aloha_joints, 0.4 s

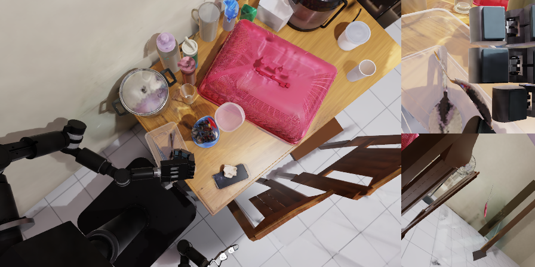R joints 96 -74 -122 -49 87 -127 -9, 342 -470 185, 93 -1 -36, 2 100 1, 114, tips -112 -40 144, -161 -174 131, -136 -195 131, -110 -215 123. L joints -110 -75 -26 80 -133 36 -35, 436 28 52, 24 57 -79, 97 -19 15, 0, tips -108 77 121, -90 85 99, -55 88 99, -34 108 98. Camera 507 -60 1286, 8 8 -99, 69 -72 0
[-1.921, -1.302, -0.450, 1.393, -2.313, 0.621, -0.613, 0.00, -0.108, 0.077, 0.121, -0.090, 0.085, 0.099, -0.055, 0.088, 0.099, -0.034, 0.108, 0.098, 1.674, -1.288, -2.134, -0.859, 1.524, -2.215, -0.154, 1.00, -0.112, -0.040, 0.144, -0.161, -0.174, 0.131, -0.136, -0.195, 0.131, -0.110, -0.215, 0.123]

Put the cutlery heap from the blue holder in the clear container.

[-1.919, -1.303, -0.449, 1.378, -2.303, 0.608, -0.615, 0.00, -0.108, 0.077, 0.121, -0.090, 0.086, 0.099, -0.055, 0.088, 0.099, -0.034, 0.108, 0.099, 1.674, -1.288, -2.134, -0.859, 1.524, -2.215, -0.154, 1.00, -0.112, -0.040, 0.144, -0.161, -0.173, 0.131, -0.136, -0.195, 0.131, -0.109, -0.214, 0.123]
